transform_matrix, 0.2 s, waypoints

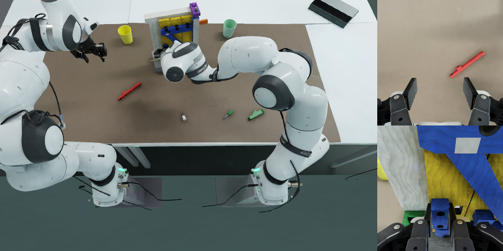R 590 115 162, 86 19 -48, 22 -98 1, 22. L 451 425 234, 11 1 -99, 8 -100 0, 69. Camera -226 3 1034, 40 0 -92, -1 -100 0
right matrix: 0.467 0.216 0.857 0.590 0.111 -0.976 0.185 0.115 0.877 0.009 -0.480 0.162; gripper: 0.022
left matrix: 0.991 0.080 0.106 0.451 0.079 -0.997 0.011 0.425 0.106 -0.003 -0.994 0.234; gripper: 0.069

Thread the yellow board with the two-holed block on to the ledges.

right matrix: 0.467 0.216 0.857 0.591 0.111 -0.976 0.185 0.115 0.877 0.009 -0.480 0.161; gripper: 0.036
left matrix: 0.991 0.080 0.106 0.451 0.079 -0.997 0.011 0.425 0.106 -0.002 -0.994 0.234
